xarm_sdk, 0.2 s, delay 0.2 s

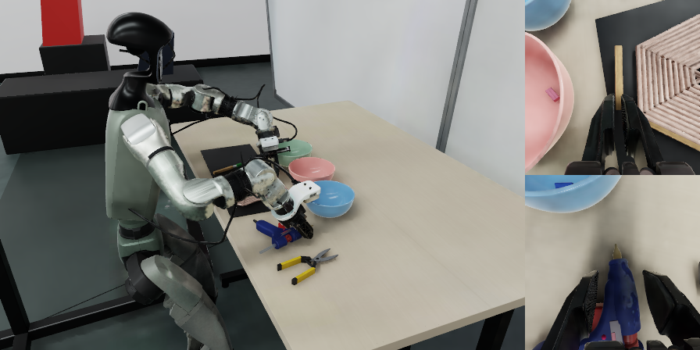R 337 -221 15, 54 16 -83, 26 -97 -2, 45. L 343 24 33, 2 -63 -77, -98 13 -14, 7. Camera 7 -1029 628, 24 85 -47, 96 -28 -1
right.set_servo_cartesian([337.0, -221.1, 15.5, -178.8, -33.9, 14.4])
right.set_gripper_position(463)
left.set_servo_cartesian([342.6, 23.9, 32.9, -170.0, -38.2, -103.9])
left.set_gripper_position(74)

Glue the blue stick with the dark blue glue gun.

right.set_servo_cartesian([336.7, -223.6, 16.9, -178.1, -33.8, 13.6])
right.set_gripper_position(494)
left.set_servo_cartesian([339.3, 24.9, 27.4, -170.7, -37.7, -104.1])
left.set_gripper_position(0)
